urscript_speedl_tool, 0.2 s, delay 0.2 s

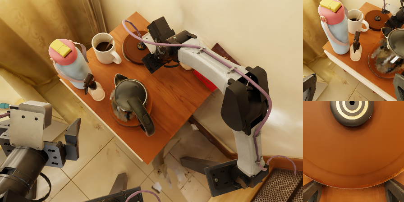R 83 694 347, -19 95 25, 76 -2 65, 71. L -165 415 54, 12 62 77, 99 -2 -15, 89. Camera 710, 10 97 24, 99 -11 0

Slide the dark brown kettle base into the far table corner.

speedl(in_tool([0.025, 0.002, 0.007, 0.00, -0.01, -0.02]), a=5) # right
rq_move(54) # right
speedl(in_tool([0.000, 0.000, 0.000, 0.00, 0.00, 0.00]), a=5) # left
rq_move(0) # left
